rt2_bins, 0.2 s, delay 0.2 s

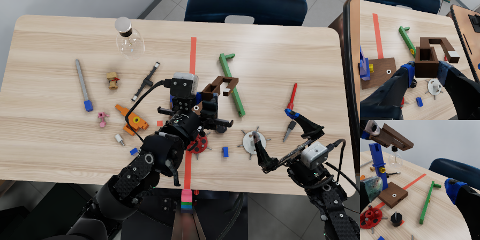R 267 -193 228, 81 59 1, 59 -81 6, 88. L 313 -38 263, 72 -45 -53, -24 -88 42, 28. Camera 143 19 762, 22 1 -98, 6 -100 0

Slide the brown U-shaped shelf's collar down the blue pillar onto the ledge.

0 128 128 128 127 127 128 0 133 147 129 145 89 148 255
